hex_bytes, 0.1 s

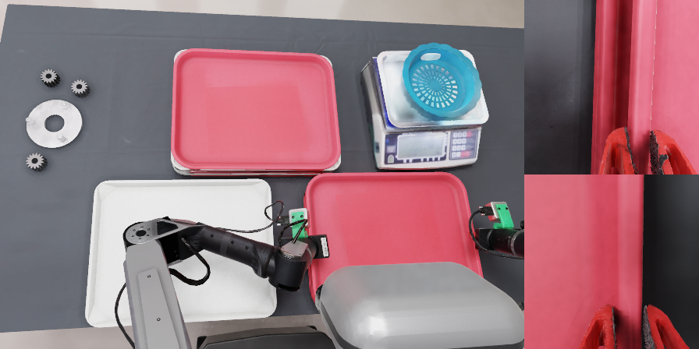R 674 918 120, -2 96 28, 100 0 4, 11. L 237 923 102, 42 84 34, 89 -46 5, 9. Camera 1010, 12 95 28, 99 -13 0

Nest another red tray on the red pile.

7ED802830800800800FFF7EC7F682F800800800FFF
